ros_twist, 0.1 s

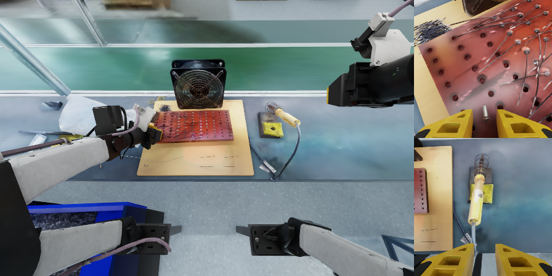R 281 -278 315, 51 -1 -86, -2 -100 0, 17. L 355 207 65, 64 -38 -67, -51 -86 0, 19. Camera 45 4 550, 50 1 -87, 1 -100 -1

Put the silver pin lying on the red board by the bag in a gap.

right_twist: {linear: {x: 0.000, y: 0.000, z: 0.000}, angular: {x: 0.00, y: 0.00, z: 0.00}}
right_gripper: {position: 0.018}
left_twist: {linear: {x: -0.002, y: 0.001, z: -0.008}, angular: {x: 0.01, y: 0.08, z: 0.01}}
left_gripper: {position: 0.018}
